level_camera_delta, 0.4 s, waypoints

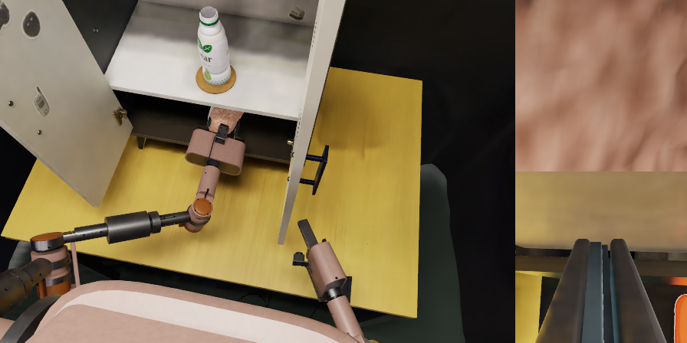R 107 878 263, -32 14 94, -3 -99 14, 0. L -92 940 588, 14 20 97, 95 27 -19, 68. Camera 1132, 0 91 42, 100 0 0

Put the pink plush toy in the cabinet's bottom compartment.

L501508513500501500480
